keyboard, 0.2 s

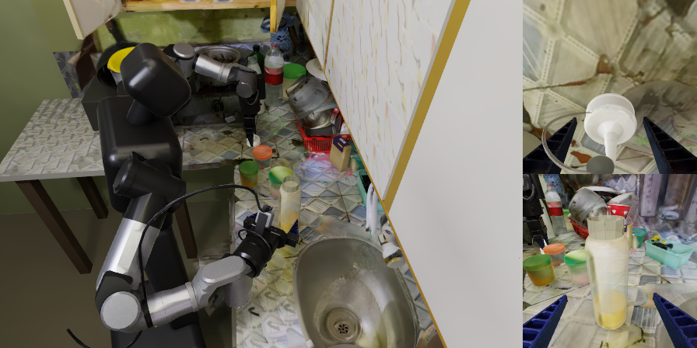R 53 841 685, 43 12 89, 90 0 -44, 103. L -44 965 1226, 0 100 0, 13 0 99, 83. Camera 986, 0 69 72, 100 1 0

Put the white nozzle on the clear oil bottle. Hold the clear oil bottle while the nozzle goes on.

R> d4 f1 w7
